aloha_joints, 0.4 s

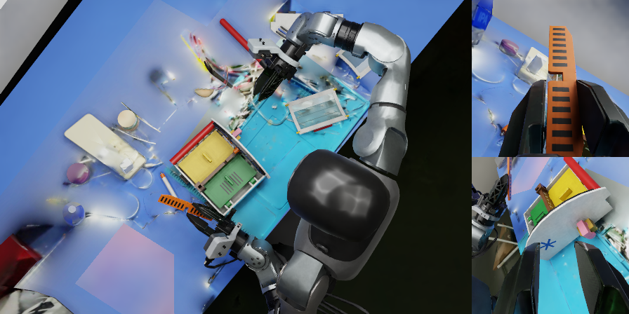R joints -56 -78 47 14 81 43 68, 266 -152 161, 11 89 -44, 57 -42 -71, 26. L joints 11 37 -35 -24 -39 -37 27, 248 141 123, 100 -1 2, -2 -87 49, 23. Camera 130 154 1206, 10 -15 -98, -84 -55 0
[0.191, 0.647, -0.612, -0.417, -0.673, -0.647, 0.474, 0.28, -0.986, -1.367, 0.824, 0.250, 1.415, 0.745, 1.193, 0.31]

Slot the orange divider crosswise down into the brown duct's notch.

[0.190, 0.643, -0.612, -0.425, -0.652, -0.660, 0.474, 0.00, -0.986, -1.367, 0.824, 0.250, 1.415, 0.745, 1.193, 0.31]
